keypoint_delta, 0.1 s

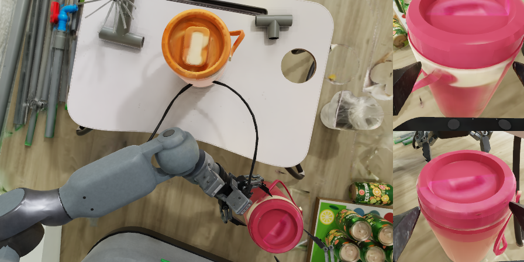R 186 869 -314, -60 49 63, 72 0 69, 97. L 115 900 -243, 66 50 -56, -64 0 -77, 97. Camera 1114, -5 100 -4, 100 5 0

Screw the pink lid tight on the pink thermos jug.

R500502504509502508495502492 L501501498506500507496500495
